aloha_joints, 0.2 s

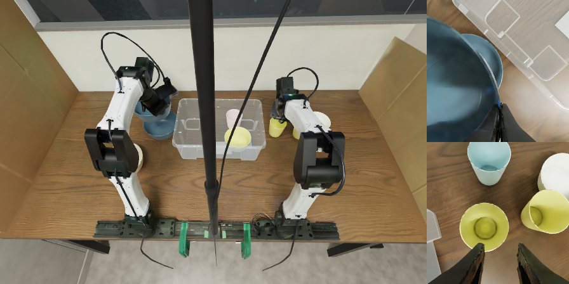R joints 2 97 77 -38 17 14, 431 -293 174, 51 -28 -81, -35 -93 10, 29. L joints -3 104 106 -74 8 44, 401 214 230, 30 -14 -94, -72 -69 -12, 3. Camera -190 -15 882, 56 3 -83, 2 -100 -2
[-0.059, 1.815, 1.854, -1.289, 0.139, 0.771, 0.04, 0.031, 1.690, 1.350, -0.665, 0.291, 0.250, 0.31]

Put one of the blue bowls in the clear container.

[-0.291, 1.750, 1.813, -1.266, 0.002, 0.414, 0.00, -0.196, 1.707, 1.352, -0.607, 0.025, -0.039, 0.32]
